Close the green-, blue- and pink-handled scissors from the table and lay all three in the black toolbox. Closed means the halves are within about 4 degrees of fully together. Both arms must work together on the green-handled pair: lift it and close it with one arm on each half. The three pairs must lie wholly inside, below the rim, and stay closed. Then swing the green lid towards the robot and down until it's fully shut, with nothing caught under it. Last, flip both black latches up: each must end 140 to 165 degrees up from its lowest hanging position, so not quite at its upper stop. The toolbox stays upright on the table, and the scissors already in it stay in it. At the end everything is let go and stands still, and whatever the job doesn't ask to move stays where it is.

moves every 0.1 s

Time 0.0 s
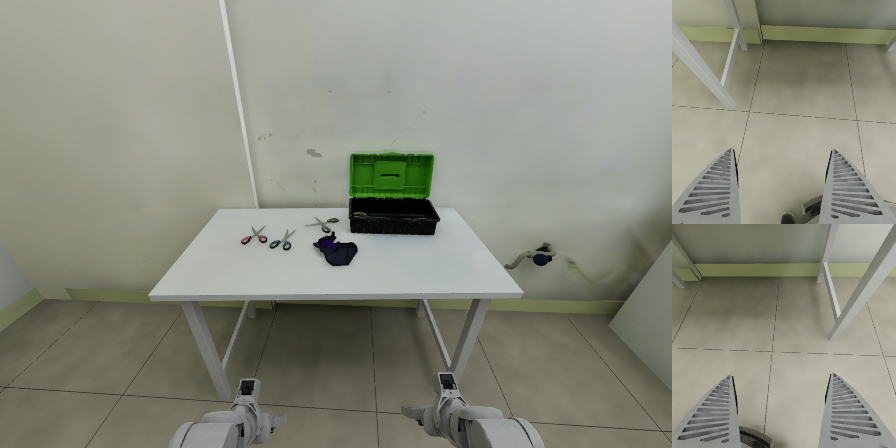C530 R563713350497586551600503501119e554608230 L446715347498587549600501502118e439608230 E500530

R500494501500500502500 L500495501500500499500 E503501
R500488502500500503500 L500489501501500497500
R500486501500500504500 L500486501501500496500
R499486501501500504500 L499487500500500496500
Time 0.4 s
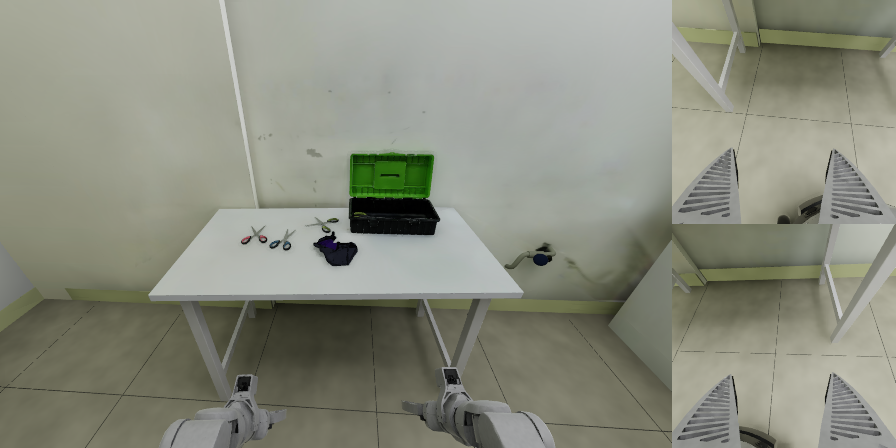C530 R563708352493585552600507501119e555609230 L447711347502587550600497501118e438608229 E500530

R499486500501500504500 L499487500500500496500
R499486500500500504500 L499487501500500497500
R499486500500500504500 L500487500500500497500
R499487501500500504500 L500488501501500497500
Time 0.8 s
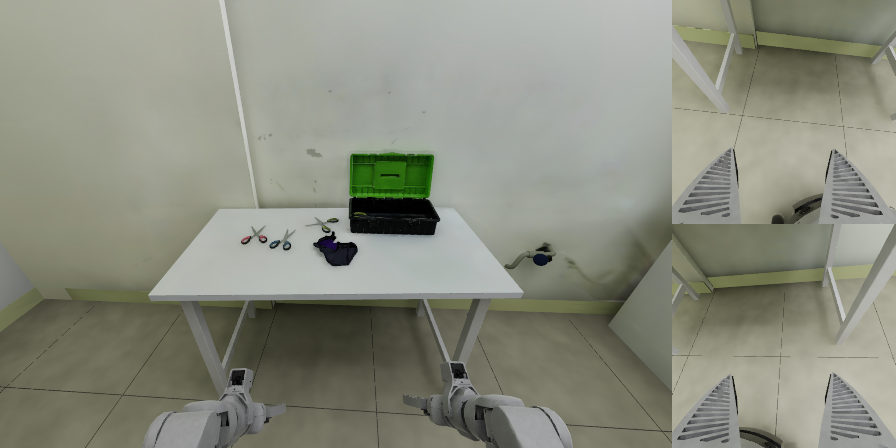C530 R562702352489584552599512501119e556609230 L447705348506586551600492501118e436608228 E500530

R499487501500500504500 L499488501501500496500
R499486501500500504500 L500487500500500496500
R499484502501500504500 L499487500500499497500
R499484503501500504500 L500486501500499496500
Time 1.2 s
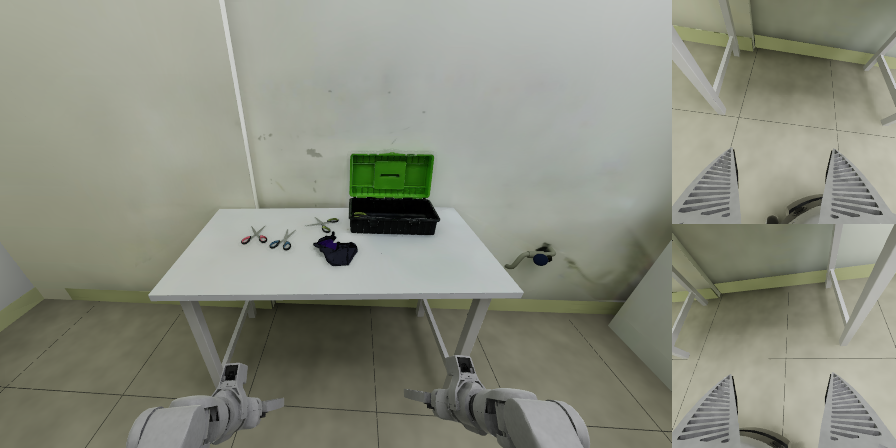C530 R562697353485583553598517501119e558609230 L447700349510585551599487502118e435607227 E500530

R499485502500500504500 L501486501501500496500
R499485501500500504500 L501486502501500496500
R498484503501500504500 L500487501500500496500
R498486503501500503500 L499488500500500497500
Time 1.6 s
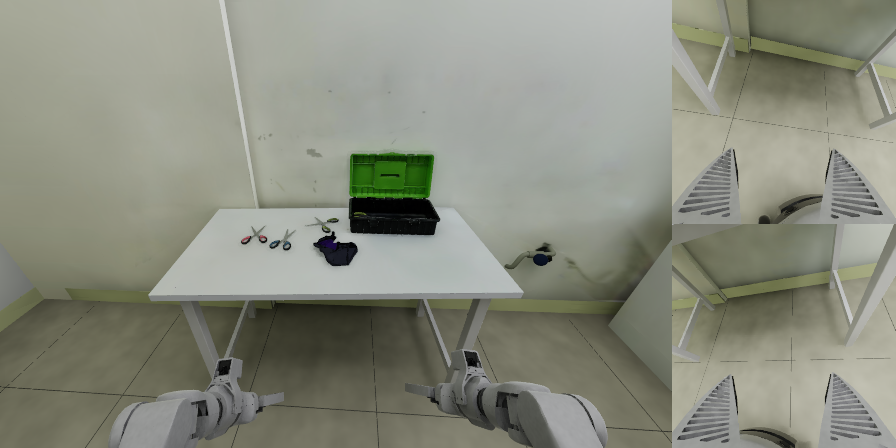C530 R562691353481582553597522501119e559609231 L447695349515584552598482502118e433607227 E500530

R498485503500500503500 L499487502501500497500
R498484503500500504500 L500486502501500496500
R499483504501500505500 L500486501500500496500
R499484503501500504500 L500486501500500497500
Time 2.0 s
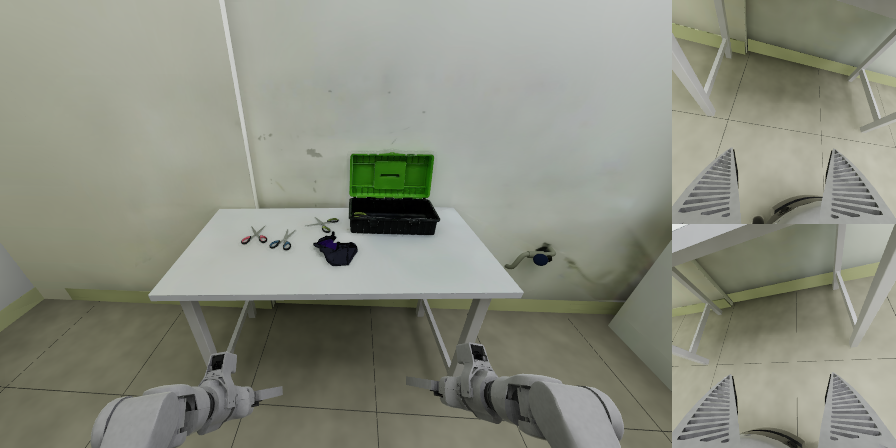C530 R562686354477581554596527500119e560609233 L447689350519583553597477502118e432607227 E500530

R498484503501500504500 L500485503501500497500
R497483503501500504500 L501485503501500496500
R499483503501500504500 L500485502501500496500e491497500
R498486503501500504500e510501504 L500487502501500497500e490497500
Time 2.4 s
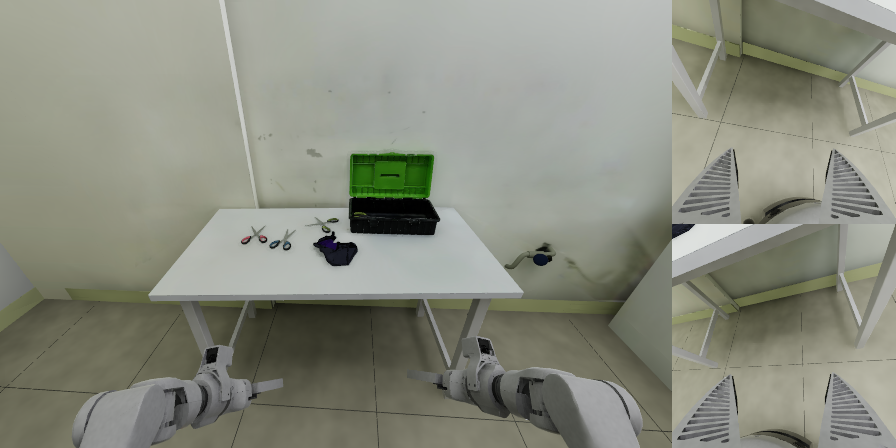C530 R561680355472579555594533501119e561609234 L448683351523581554596471501118e430606227 E500530

R498486503500500504500e510501504 L497489501500500498500
R501486501500500503500 L499488500500500497500
R499484502501500503500 L500485502501500496500
R497484502501500504500 L501485502501500496500
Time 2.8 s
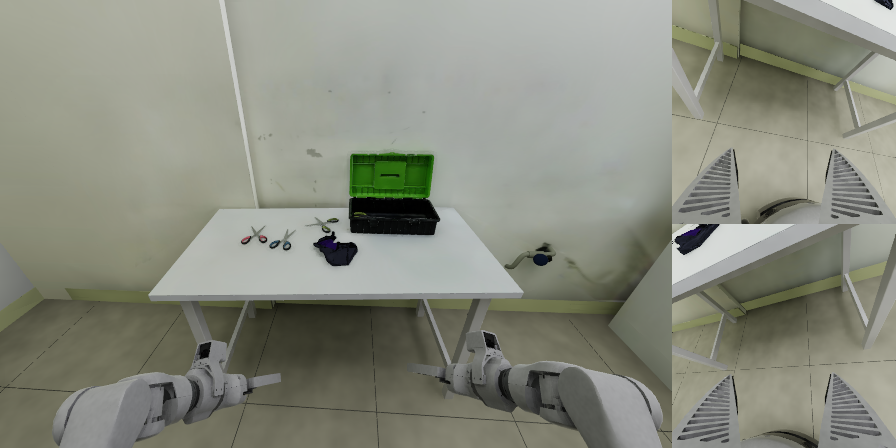C530 R561675355469578555593537501119e564610235 L448679351526580554595468501118e428606227 E500530

R498484502501500504500 L501485501501500496500
R503486501500500503500 L501485502501500496500
R501487500500500503500 L501485502501500496500
R504493499 L496492500
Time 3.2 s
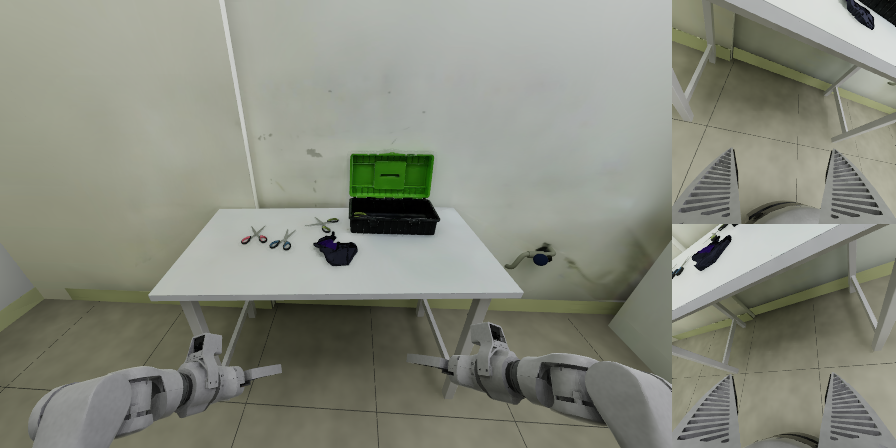C530 R559668356464574556590543501119e572609236 L449672353532576556592462500118e424604227 E500530

R500493499499500502500 L496494499499500499500
R498489499 L499490499500500497500e483493499
R500488499500500502500 L495489499500500497500
R499487500500500503500 L498488500500500497500
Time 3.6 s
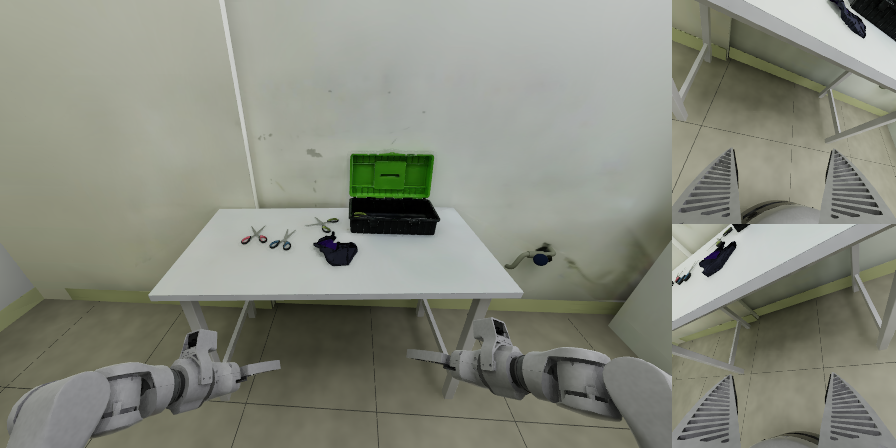C530 R558663356461573556588547501119e576609236 L449667352536575556590457500118e419602226 E500530

R497486500 L498489500500500497500
R499488500499500502500 L498488500501499497500
R499487500500500503500 L499488500501499497500
R499487500499500501500 L501488499499500498500e484491501
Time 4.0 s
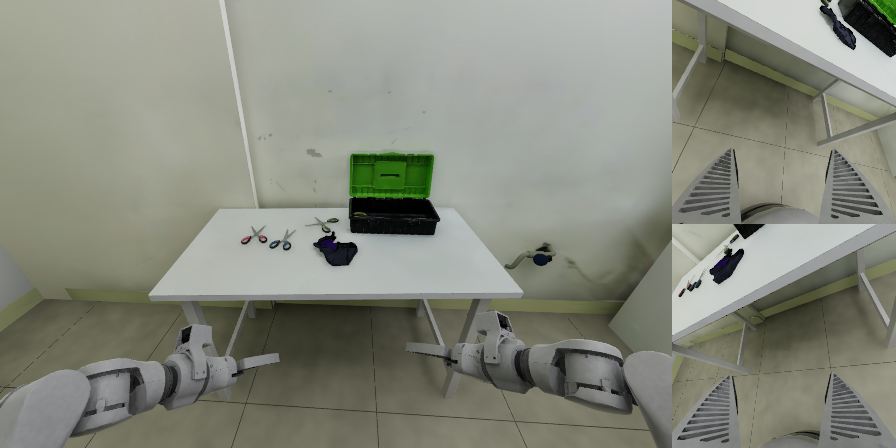C530 R556657356458572555586550501119e580608237 L450662353539572557588452500118e416600226 E500530

R496488499498499499500 L500488499e478488505
R496488499498498497500e517496508 L496488501498501501500
R495488499497498498500e516496509 L500488500
R498487502498500498500 L500486501498501501500
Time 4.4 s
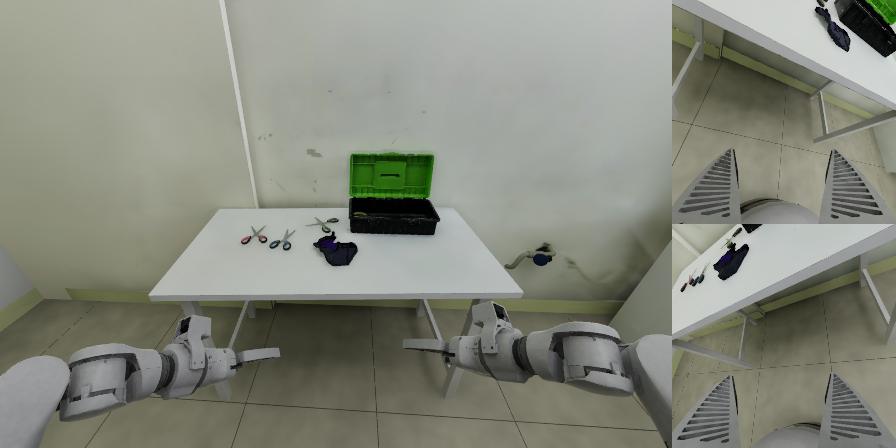C530 R554652355458575552587548500119e586606240 L451656353540573555588452500118e409597229 E500530

R498486503498500498500 L500486500e483488508
R495485501498499498500e526490506 L499487500498501501500e484488508
R497488502e533487502 L499489501
R500490501498499497500 L500489501498501502500
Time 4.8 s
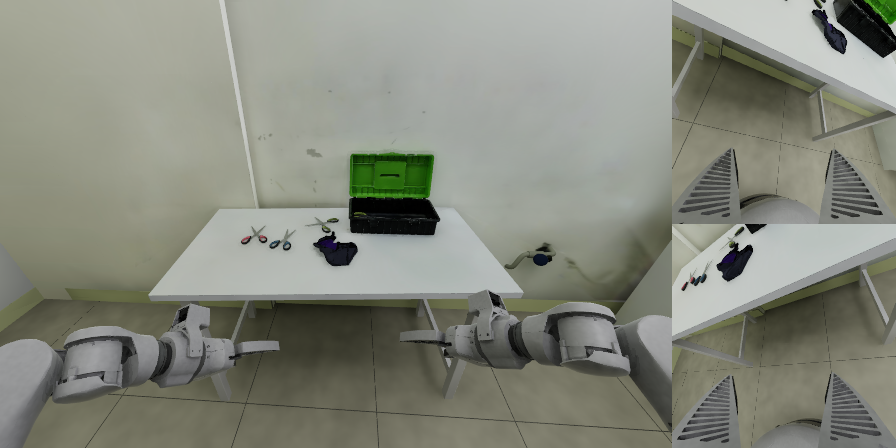C530 R552647355459577549588547500119e594603243 L451651352540575553588452501118e404592232 E500530

R495490498497499498500 L503488499498502502500e478481511
R495487501498499498500e527485507 L502487500498502502500e471473510
R494486500498499498500e531482506 L498488500497501503500
R497486500498499497500 L499487499497501503500
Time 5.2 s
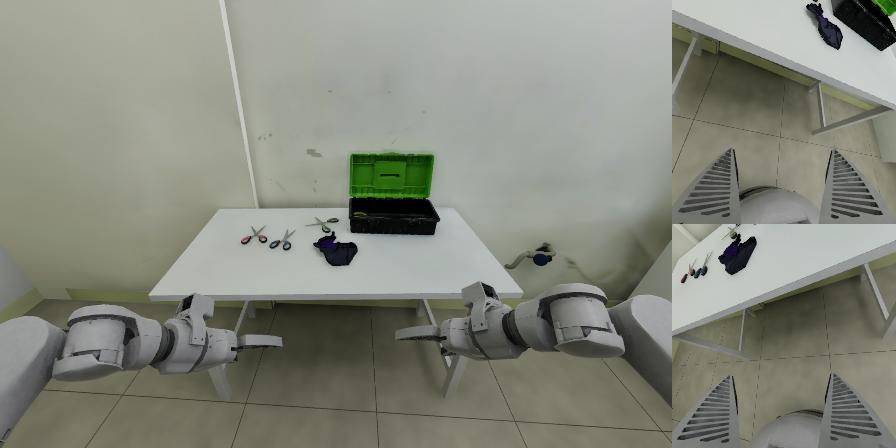C530 R549643353460580545589545500119e604598246 L453645352540578548589454500118e395585236 E500530

R495486501 L500486501498501503500e477470513
R493486501499499498500e529476510 L501486501498501503500e475465514
R495488500498499498500e531473511 L500488500498501503500
R497487501498499498500 L500488500497501503500
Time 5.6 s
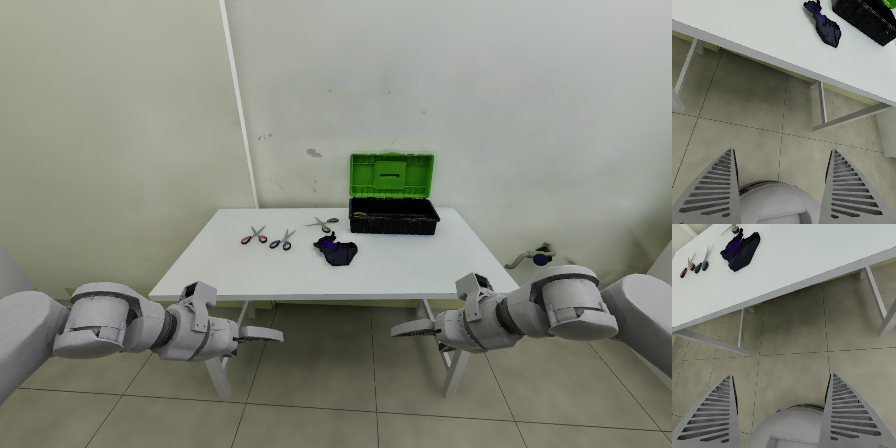C530 R546639352461582541590543500119e613590250 L455640351539581545590456500118e388574241 E500530

R494486500499499498500 L503487500497501502500e484467515
R493486501499499498500e524471515 L502486502498501502500e483462514
R493486500498499498500e524468517 L501486500498501503500
R496484503499500498500 L502486500498501503500
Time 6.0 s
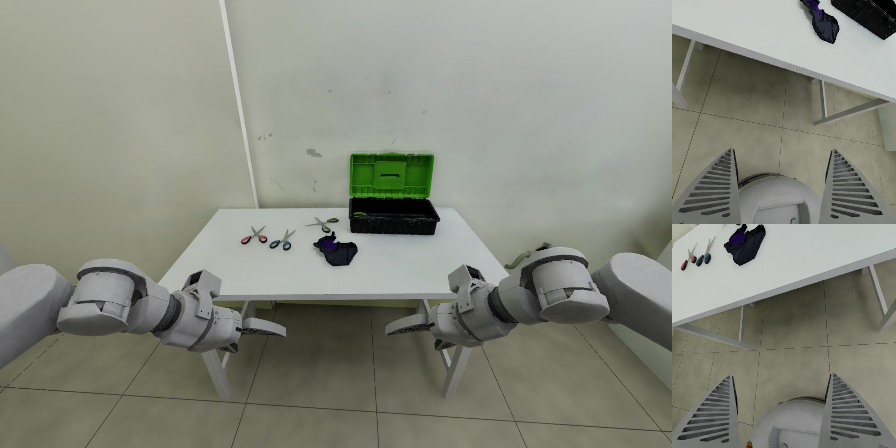C530 R542634351462584538591541500119e621580256 L457635350538583540591459501118e383562247 E500530

R494483503499500498500 L503486500498501503500e491465514
R492485500498499498500e515470519 L503485501498501502500e491458515
R496484504e513471517 L500487501499501502500
R496482506501500498500 L501487501499501502500
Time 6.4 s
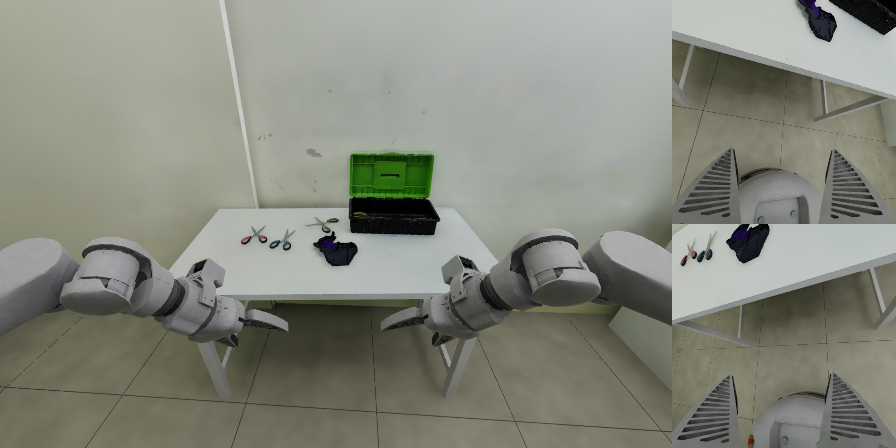C530 R539630350464587534592539500119e625570262 L458630349537585537592461500118e380550252 E500530

R492484502499499498500 L504487499497501502500e498471514
R492482503499499498500e507473521 L503484502498501503500e499469516
R495478508500499498500 L500481506499501503500
R494477508 L502482504499501502500
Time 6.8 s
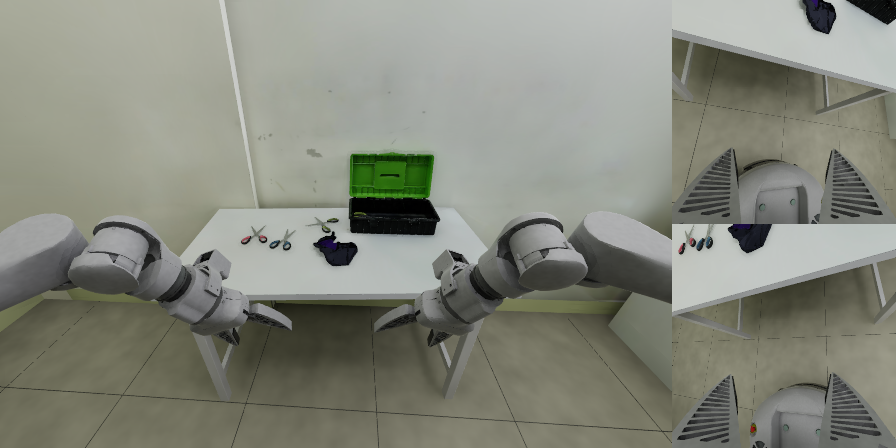C530 R535627348465589530593537500119e627561269 L460626348535588532593463501118e380542258 E500530

R493477508501500499500 L503482504499501502500e501485512
R492481504499499498500 L504484501498501502500e501481512
R494478509 L501481506500501502500
R497477514504500500500 L500486507
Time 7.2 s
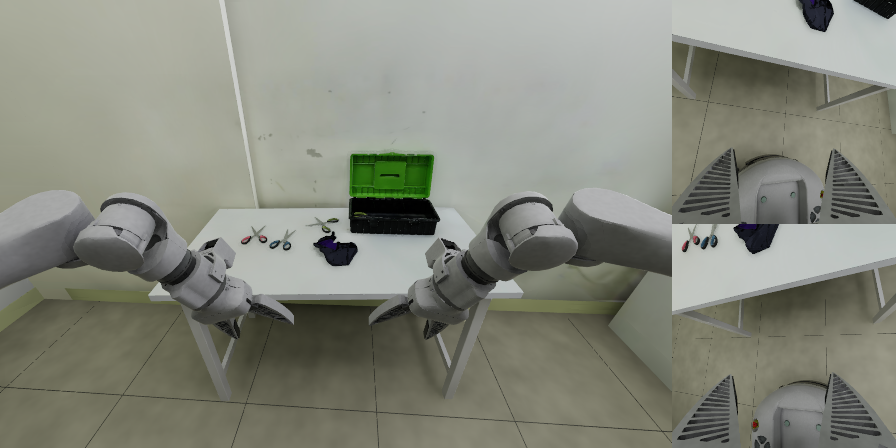C530 R532621348466590528594535501119e628553275 L462621348533590529594465500118e381538262 E500530

R499491505 L500493503
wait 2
B505501500
B510501500
B514502500
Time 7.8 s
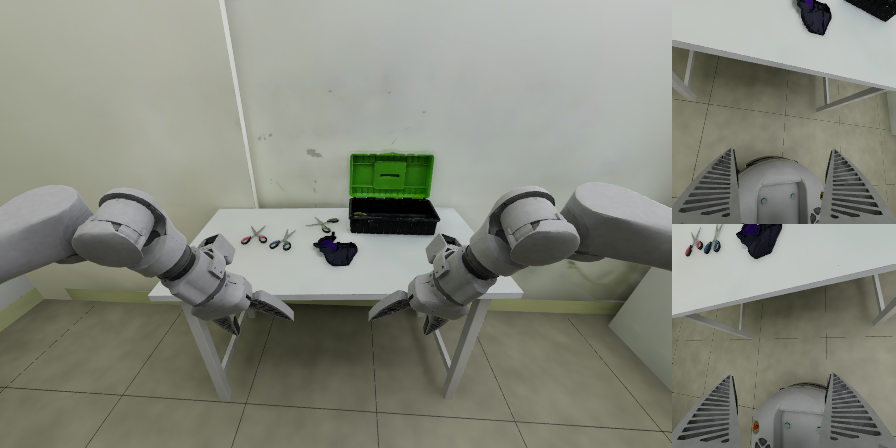C530 R532620349466590529594535501119e628552276 L462620349533590529594465500118e381537263 E500530

B518503499
B521503499
B522504499
B522504499
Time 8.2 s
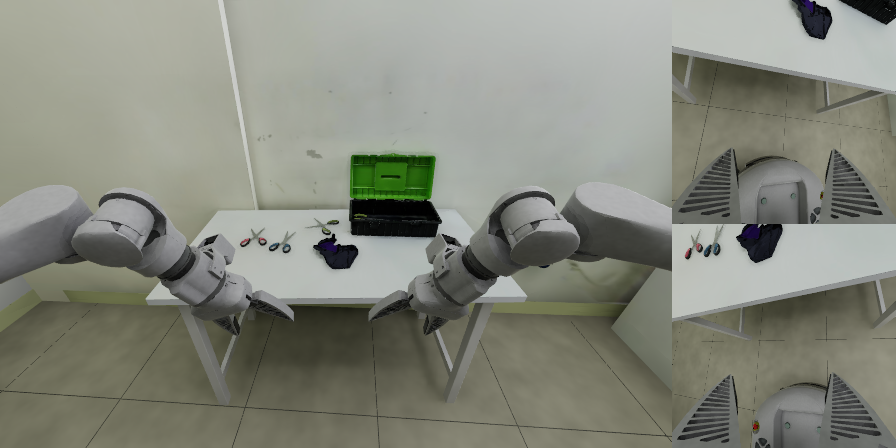C530 R531621350466590529594535500119e626553276 L460621351534590529594465498118e378538266 E500530

B522504499
B522504499
B522504499
B522504498
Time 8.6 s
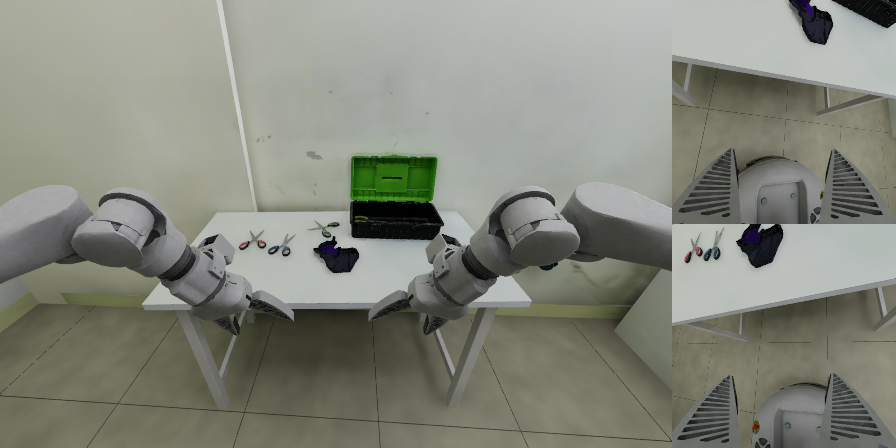C530 R535621346466590529594535500119e630553273 L464621347533590529594465499118e383538261 E500530

B523504498
B523504498
B523504499
B522504499
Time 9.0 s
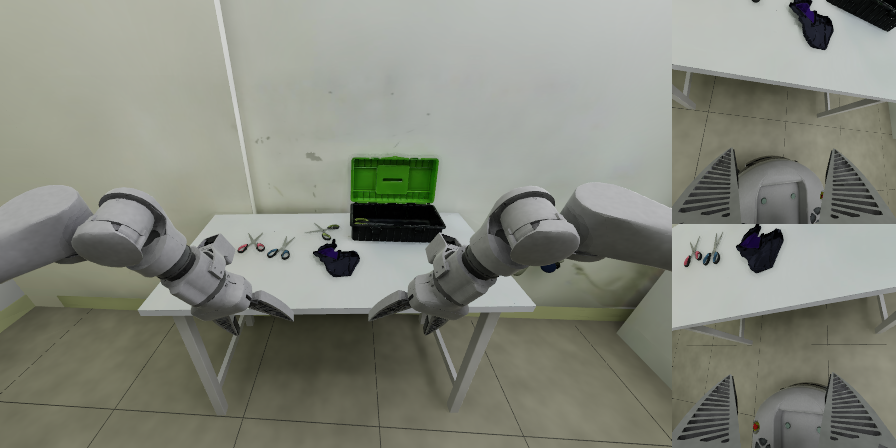C530 R530621350466590529594535500119e625553276 L459620350533590529594465499118e378537264 E500530

B522504498
B522504498
B522504498
B522504499
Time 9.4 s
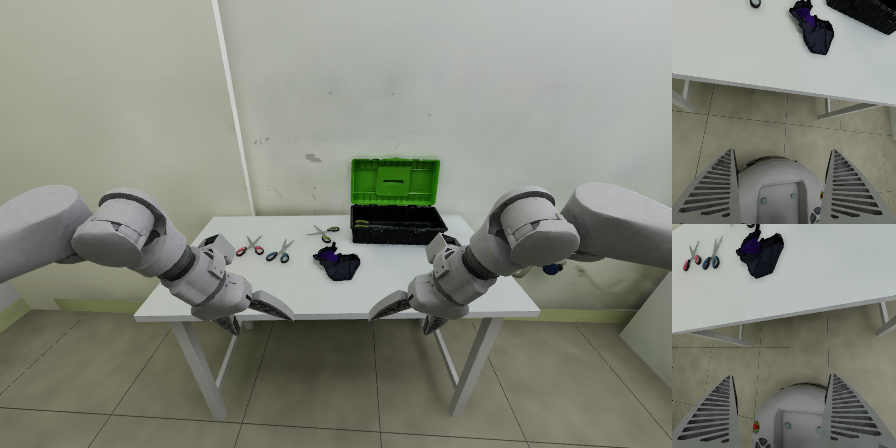C530 R534621349466590529594535501119e629553276 L463620349533590529594465499118e382537263 E500530

B522504499
B522504499
B522503498
B522503498
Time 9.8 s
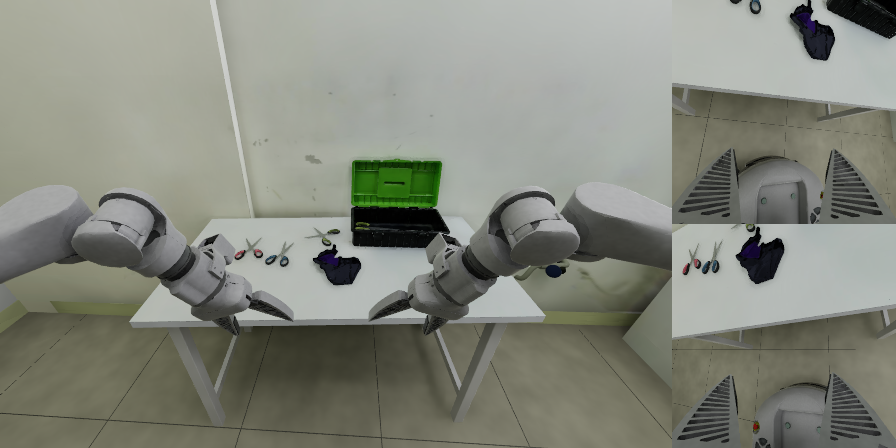C530 R532623348466590529594535500119e628555274 L462623349533590529594465499118e380540263 E500530

B523503498
B523504499
B523504499
B523504498
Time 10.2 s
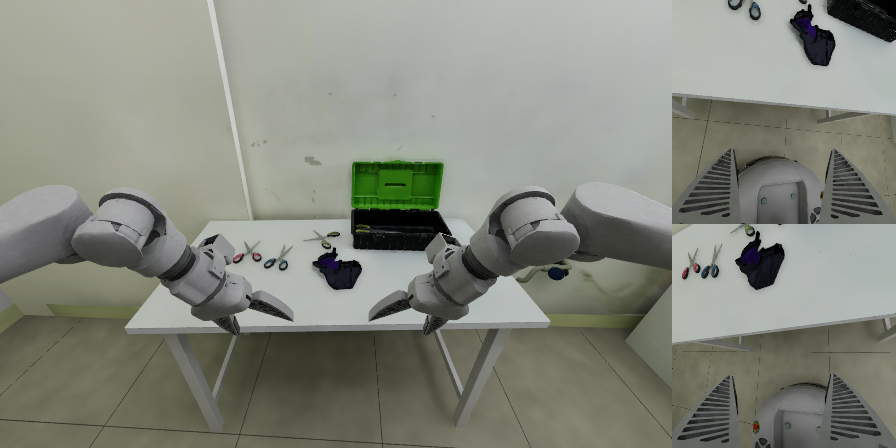C530 R534620348466590528594535501119e630552276 L463620348533590530594465500118e383537262 E500530

B522504498
B522504498
B522504499
B522504499
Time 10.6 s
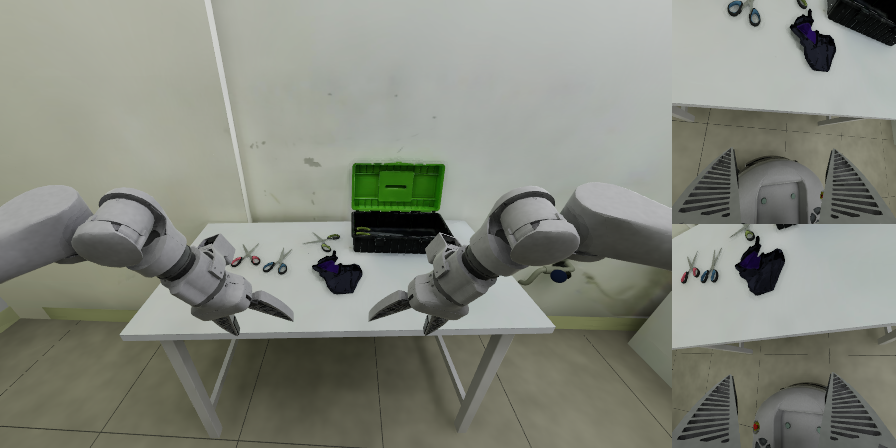C530 R530624348466590529594535501119e626556275 L460624347533590529594465500118e379541261 E500530

B522504499
B522504498
B522504498
B522504498
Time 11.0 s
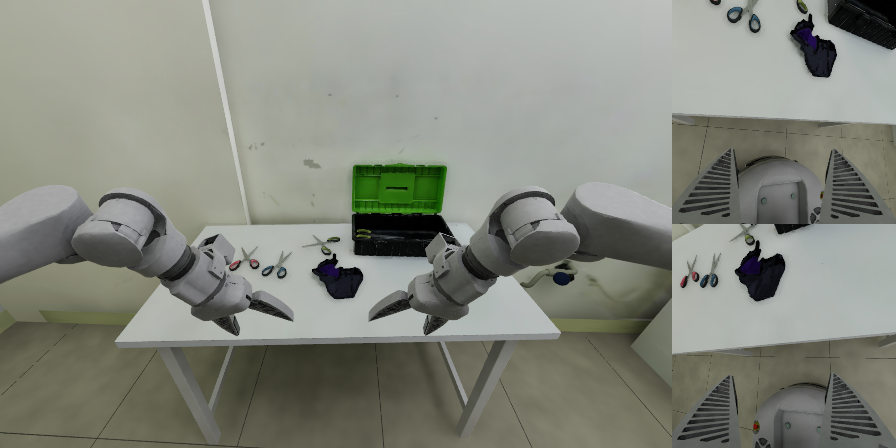C531 R530623350466590529594535500119e625555276 L459623351533590529594465499118e378540265 E500530

B522504498
B522504499
B522504499
B523504498
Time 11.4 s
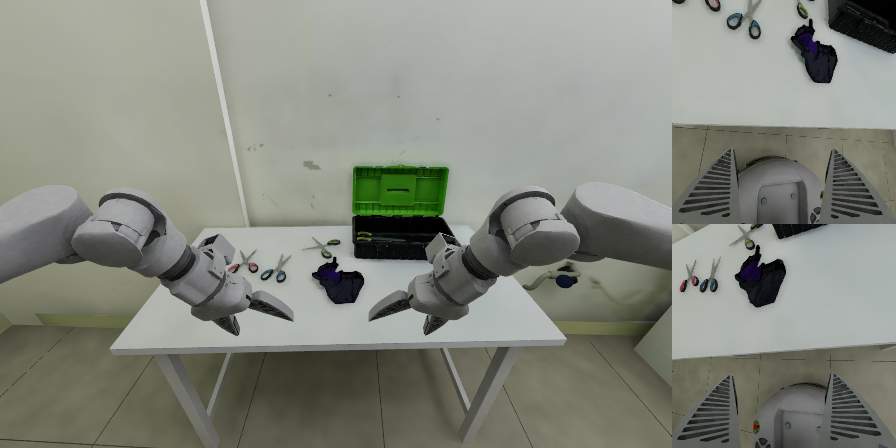C530 R531621350466590528594535502119e628553278 L461621349533590530594465501118e381538262 E500530

B523504499
B523504498
B523504498
B522504498
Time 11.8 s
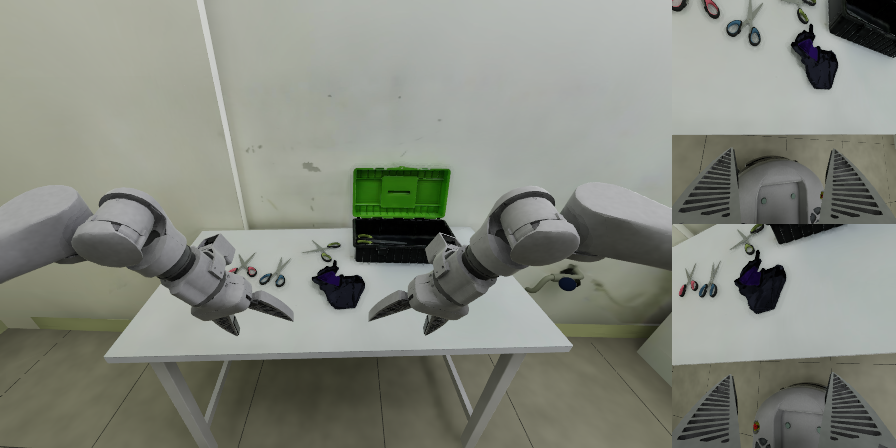C530 R530620348466590529594535500119e625552274 L460620349533590529594465499118e378537263 E500530

B522504499
B522504499
B522504499
B522504498
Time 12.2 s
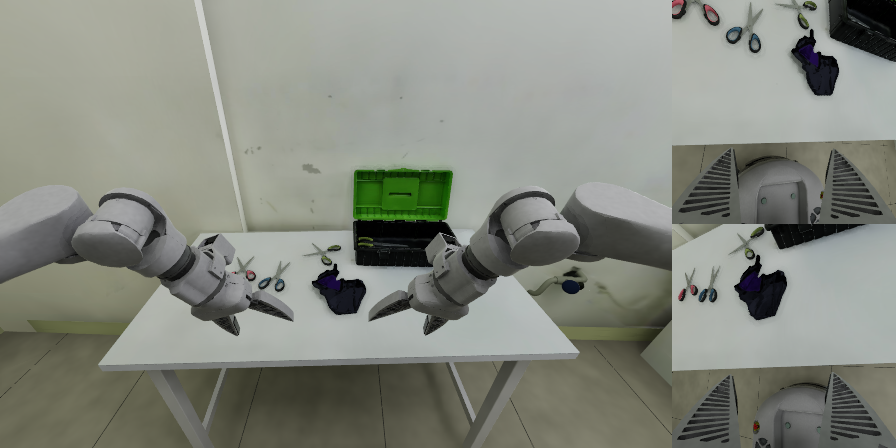C530 R536624350466590528594535502119e632556277 L465623349533590530594465500118e385540262 E500530

B522504498
B522504498
B522504499
B522504499
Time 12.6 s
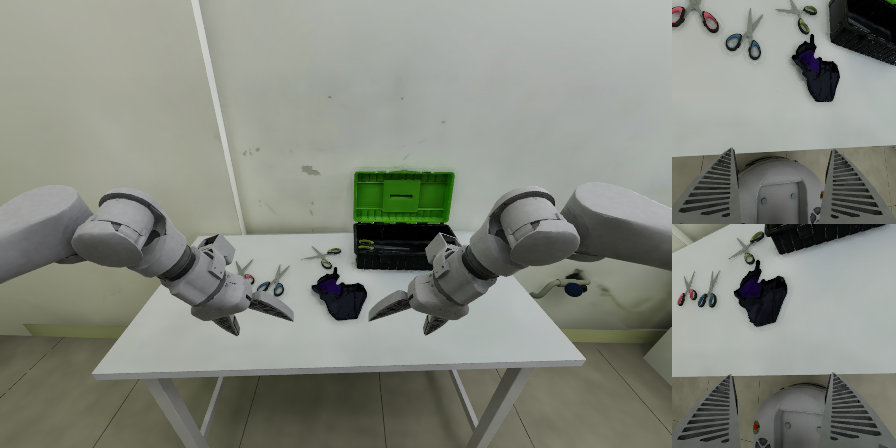C531 R536620348466590528594535502119e632552276 L465619347533590530594465501118e385536260 E500530

B522504498
B522504498
B522504498
B522504499
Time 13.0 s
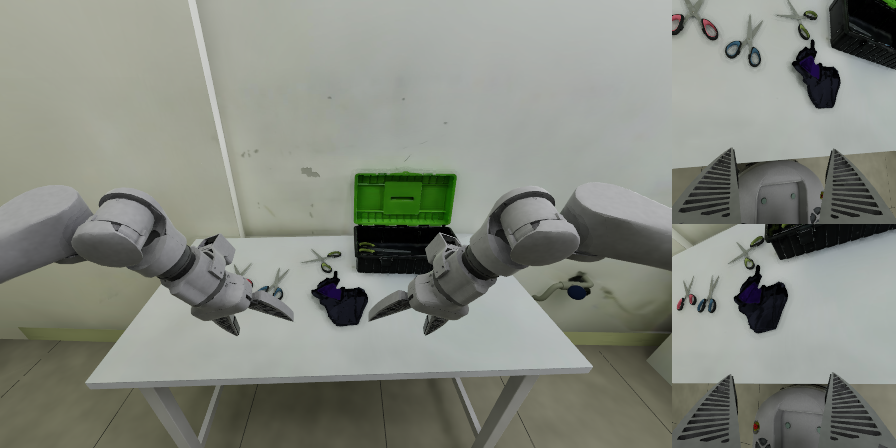C531 R529625343466590529594535501119e625557270 L458625343533590529594465500118e377542257 E500530

B523504499
B523504499
B523504498
B522504498
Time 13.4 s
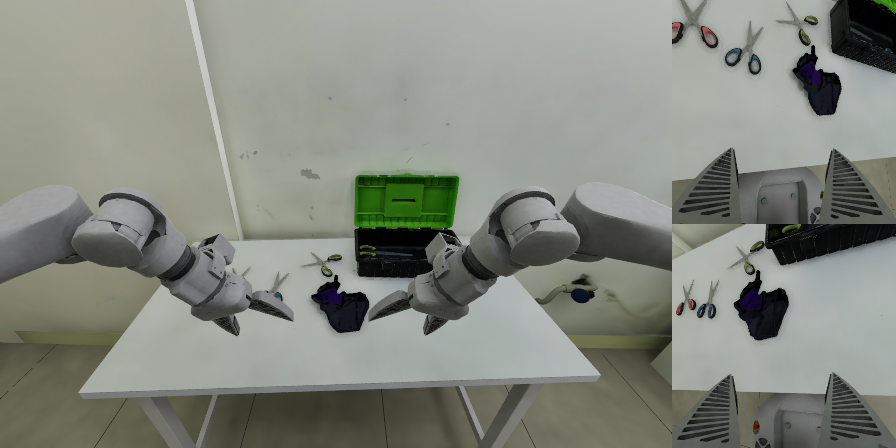C530 R535620349466590528594535501119e631552276 L464620349533590529594465500118e384537262 E500530

B522504498
B522504499
B522504499
B522504499
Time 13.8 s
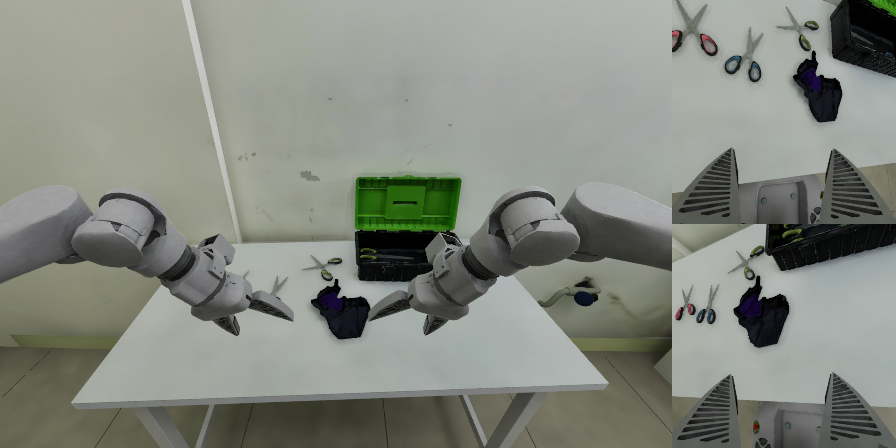C530 R533622351466590529594535500119e628554277 L462621351533590529594465499118e380538265 E500530

B522504498
B522504498
B522504498
B522504499
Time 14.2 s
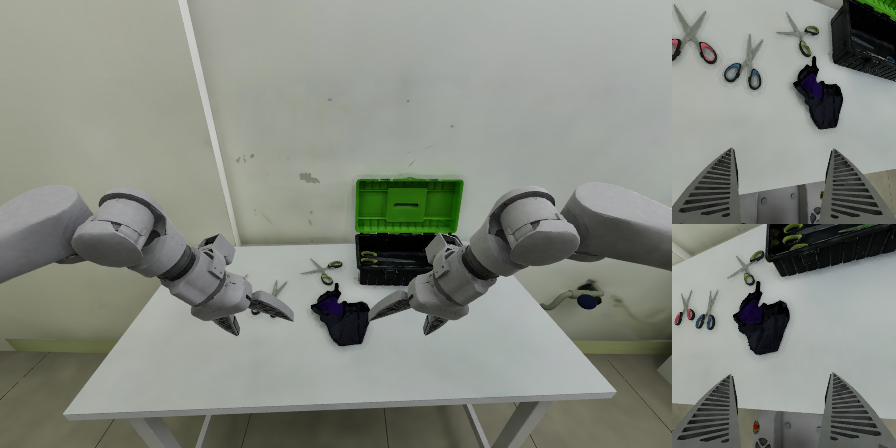C530 R531618351466590528594535501119e627550278 L461618351533590529594465500118e380535265 E500530

B522504499
B522504499
B522504499
B522504498
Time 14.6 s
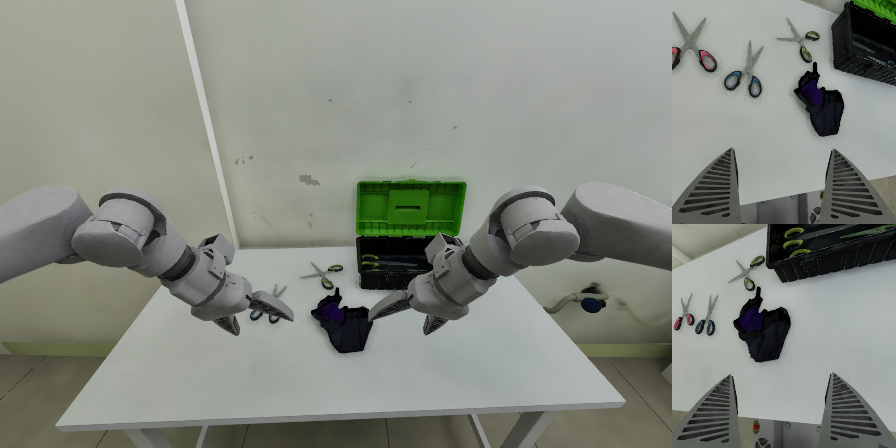C530 R532622351466590529594535501119e628554278 L462622351533590529594465499118e380539265 E500530

B523504498
B523504498
B523504498
B522504499
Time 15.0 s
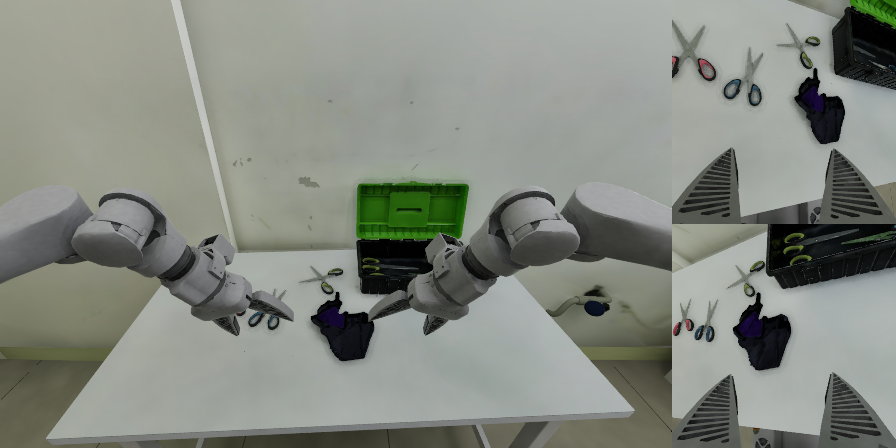C531 R534621349466590528594535501119e630553276 L463621348533590529594465500118e382538262 E500530

B522504499
B522504498
B522503498
B522503498
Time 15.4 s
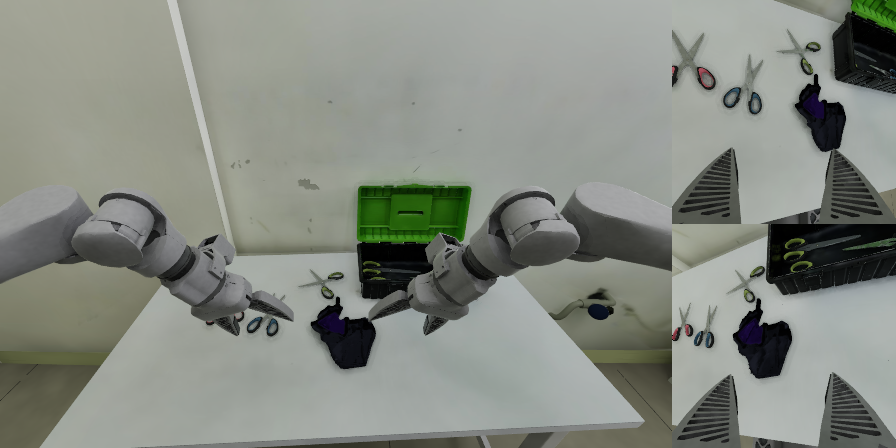C530 R533623350466590529594535501119e628555277 L462623350533590529594465500118e381540264 E500530

B522504499
B522504499
B522504499
B522504499
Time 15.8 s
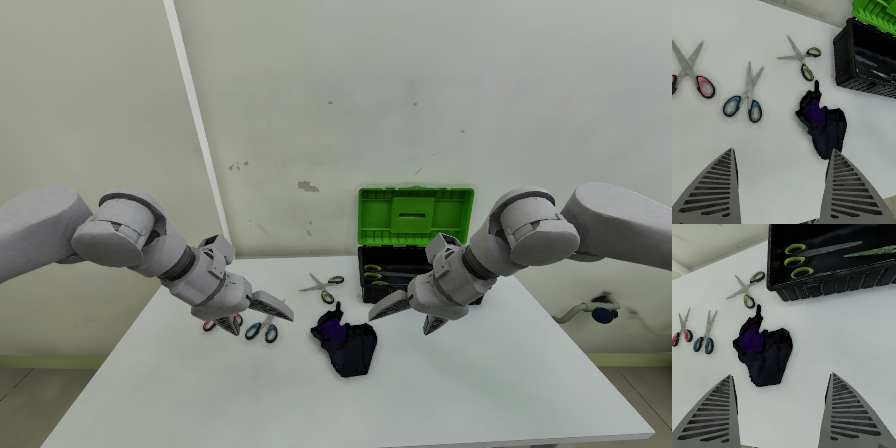C530 R531621351466590529594535500119e627553277 L461621351533590529594465499118e379538265 E500530

B523504498
B523504498
B523504498
B522504499
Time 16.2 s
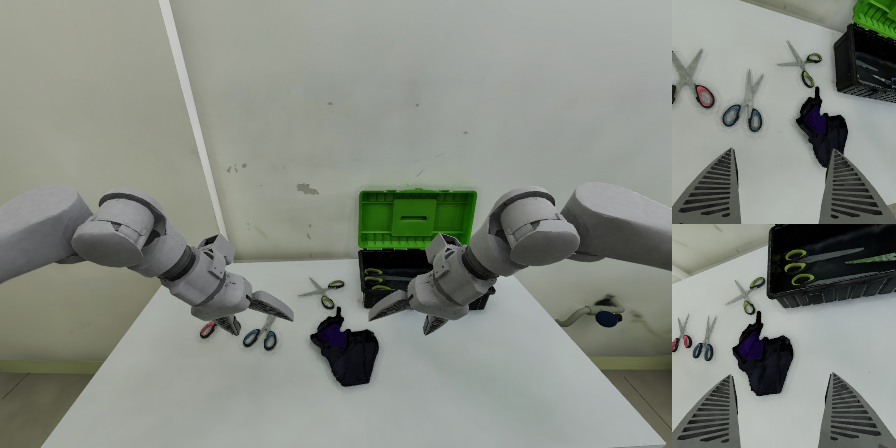C530 R531622348466590529594535500119e626554274 L460621349534590529594465499118e378538264 E500530

B522504499
B522504498
B522504498
B522504498
